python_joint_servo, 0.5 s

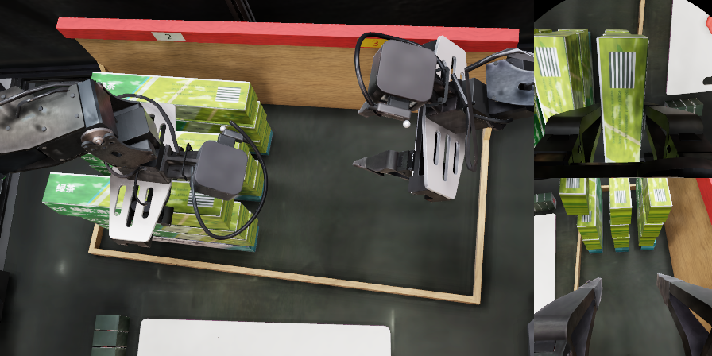R joints -56 -24 38 52 49 -78, 212 -179 250, 7 78 -62, 100 -9 0, 53. L joints 21 21 -21 -1 94 24, 155 53 205, -7 3 -100, -100 6 7, 33. Camera -17 -214 850, 29 22 -93, 6 -98 -21
right.servo_j([-0.986, -0.411, 0.659, 0.914, 0.864, -1.368])
right.gripper.move(0.053)
left.servo_j([0.358, 0.367, -0.363, -0.020, 1.638, 0.427])
left.gripper.move(0.033)

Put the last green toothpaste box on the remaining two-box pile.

left.servo_j([0.343, 0.346, -0.241, 0.035, 1.494, 0.439])
left.gripper.move(0.023)
